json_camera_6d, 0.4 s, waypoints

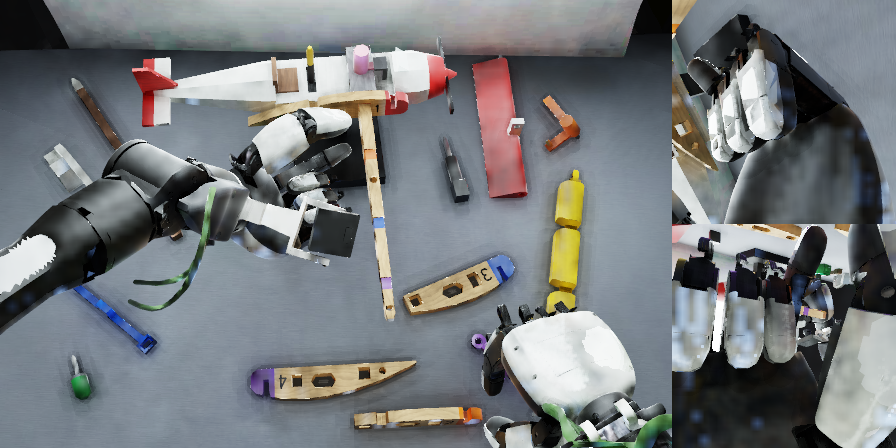R 148 170 693, -70 32 64, 3 91 -42, 20, tips 39 95 68, 40 51 74, 25 72 4, 40 72 -9, 54 69 -26. L 5 -87 749, 39 -84 38, 1 42 91, 39, tips 29 -101 70, 31 -39 71, 17 -69 6, 31 -69 -8, 46 -70 -20. Camera 745, 0 -44 -90
{"right": {"position": [0.148, 0.170, 0.693], "rotation": [0.715, 0.272, 0.644, 0.035, 0.906, -0.422], "gripper": 0.020, "thumb": [0.039, 0.095, 0.068], "index": [0.040, 0.051, 0.074], "middle": [0.025, 0.072, 0.004], "ring": [0.040, 0.072, -0.009], "little": [0.054, 0.069, -0.026]}, "left": {"position": [0.005, -0.087, 0.749], "rotation": [0.919, 0.355, -0.172, 0.010, 0.416, 0.909], "gripper": 0.039, "thumb": [0.029, -0.101, 0.070], "index": [0.031, -0.039, 0.071], "middle": [0.017, -0.069, 0.006], "ring": [0.031, -0.069, -0.008], "little": [0.046, -0.070, -0.020]}}

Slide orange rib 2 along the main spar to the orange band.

{"right": {"position": [0.135, 0.189, 0.723], "rotation": [0.706, 0.270, 0.654, 0.049, 0.904, -0.426], "gripper": 0.026, "thumb": [0.039, 0.094, 0.068], "index": [0.040, 0.051, 0.074], "middle": [0.025, 0.072, 0.004], "ring": [0.040, 0.072, -0.009], "little": [0.054, 0.069, -0.026]}, "left": {"position": [0.005, -0.087, 0.749], "rotation": [0.919, 0.355, -0.172, 0.009, 0.416, 0.909], "gripper": 0.045, "thumb": [0.029, -0.101, 0.070], "index": [0.031, -0.040, 0.071], "middle": [0.017, -0.069, 0.006], "ring": [0.031, -0.069, -0.008], "little": [0.046, -0.070, -0.020]}}
